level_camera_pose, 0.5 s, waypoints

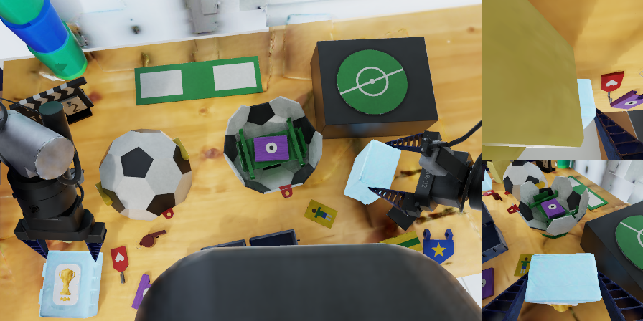R 256 771 195, -78 55 31, 37 0 93, 87. L -321 838 38, -3 87 -50, 100 1 -4, 87. Camera 888, 0 97 26, 100 0 0
R564693299422555531537500593087 L420709259497587450600501496087

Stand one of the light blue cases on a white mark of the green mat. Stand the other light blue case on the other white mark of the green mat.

R554665308416540538545509589046 L420709259497587450600501496046
